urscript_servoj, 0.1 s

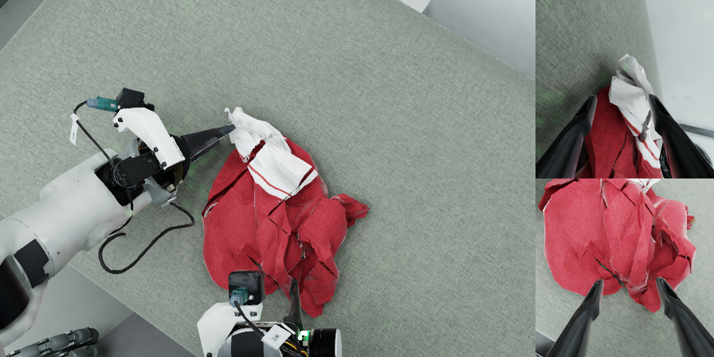R joints -14 0 58 -1 -13 -27 55, 228 45 76, 71 23 -67, 49 -84 22, 41. L joints -29 32 -36 34 -117 -3 10, 352 195 55, 82 -34 -46, 34 -37 87, 40. Camera 159 12 812, 22 13 -97, 51 -86 0
servoj([-0.2446, 0.0024, 1.0044, -0.0214, -0.2319, -0.4646, 0.9591]) # right
rq_move(0) # right
servoj([-0.5005, 0.5628, -0.6362, 0.5850, -2.0441, -0.0561, 0.1812]) # left
rq_move(6) # left

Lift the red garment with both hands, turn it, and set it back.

servoj([-0.2903, 0.0485, 0.9729, 0.1239, -0.1795, -0.4576, 0.8624]) # right
servoj([-0.6346, 0.4526, -0.6626, 0.8402, -2.0189, -0.1392, 0.2330]) # left
rq_move(0) # left
